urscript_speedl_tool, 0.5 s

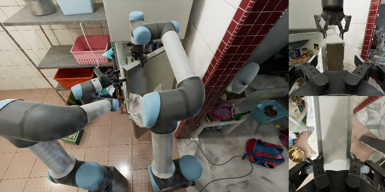R -37 553 715, 1 100 -4, 67 -3 -75, 50. L -144 571 622, 80 10 59, 60 -3 -80, 85. Camera 973, 0 79 62, 100 0 0

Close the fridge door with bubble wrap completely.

speedl(in_tool([-0.002, 0.003, -0.002, 0.00, 0.00, 0.00]), a=5) # right
rq_move(223) # right
speedl(in_tool([0.003, -0.004, 0.023, 0.00, -0.01, 0.00]), a=5) # left
rq_move(19) # left
